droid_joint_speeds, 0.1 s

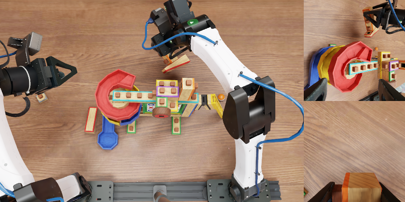R joints 24 126 110 -47 -13 -10, 478 0 143, 32 38 -87, 62 -78 -12, 43. L joints 24 84 91 -87 48 12, 290 243 320, 41 -63 -65, -3 -73 68, 54. Camera 26 42 910, 31 -2 -95, -1 -100 2

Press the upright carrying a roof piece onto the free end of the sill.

[0.10, -0.14, 0.03, 0.22, -0.02, 0.79, 1.00, 0.02, 0.01, 0.00, -0.03, 0.01, 0.04, 0.43]
